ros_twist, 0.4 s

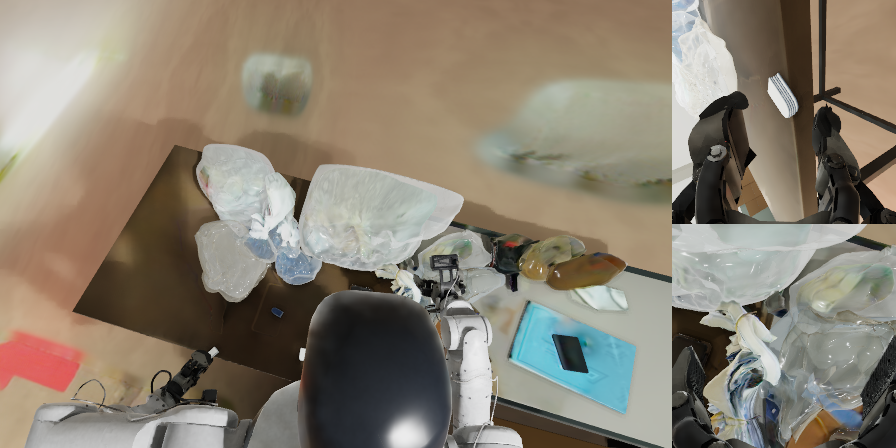R 462 -250 227, 82 11 -57, 13 -99 1, 120. L 208 427 23, 77 -40 -49, -44 23 -87, 47. Camera 33 29 1273, 48 2 -88, 6 -100 2

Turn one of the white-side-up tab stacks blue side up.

right_twist: {linear: {x: 0.000, y: 0.000, z: 0.000}, angular: {x: 0.00, y: 0.00, z: 0.00}}
right_gripper: {position: 0.120}
left_twist: {linear: {x: 0.028, y: -0.015, z: -0.003}, angular: {x: 0.00, y: 0.00, z: 0.00}}
left_gripper: {position: 0.046}
